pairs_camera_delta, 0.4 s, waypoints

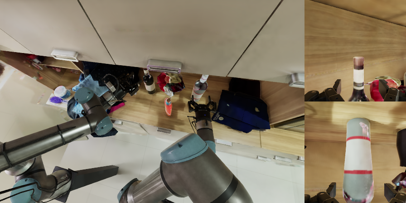R 283 -31 757, 11 -82 56, -99 -4 14, 87. L -88 -141 743, 74 -63 21, 66 65 -36, 71. Camera 876, -12 -39 -92

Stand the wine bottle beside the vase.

done
